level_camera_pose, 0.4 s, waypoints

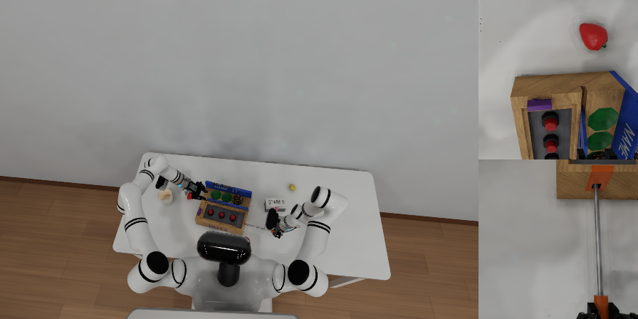R 199 1350 378, -20 98 5, 25 0 97, 15. L -163 1223 526, 51 86 -2, 25 -12 96, 27. Camera 1396, 1 86 51, 100 -1 0
R550838344480598505525500597015 L459806382551586498525488596027

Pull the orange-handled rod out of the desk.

R554838344480598505525500597013 L459806381551586498525487596028
